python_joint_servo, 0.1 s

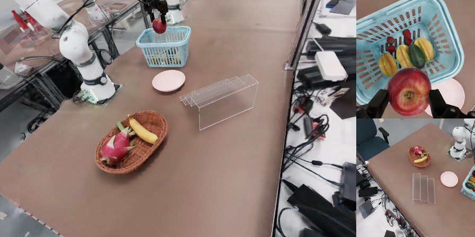R joints 37 -19 16 -135 5 116 -28, 258 363 287, 0 -1 -100, 98 -20 0, 61. Camera 880 -591 706, -38 57 -73, 90 41 -15
arm.servo_j([0.654, -0.326, 0.275, -2.351, 0.096, 2.021, -0.490])
arm.gripper.move(0.061)

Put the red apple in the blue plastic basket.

arm.servo_j([0.689, -0.325, 0.303, -2.406, 0.107, 2.085, -0.525])
arm.gripper.move(0.021)
